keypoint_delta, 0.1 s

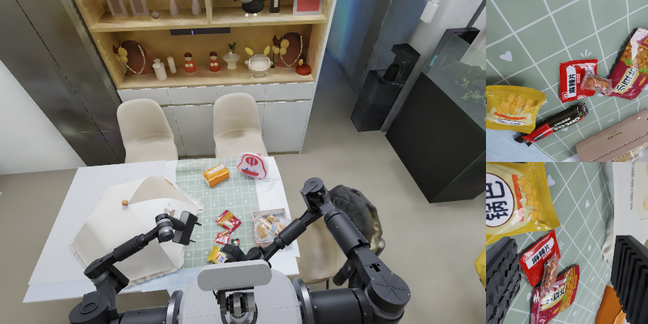R -116 1205 426, -63 65 44, -54 -76 35, 44. L -271 1190 525, 31 93 19, 28 -28 92, 80. Camera 1342, -2 77 64, 100 2 0

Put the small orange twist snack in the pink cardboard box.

R478500530515501516518510516
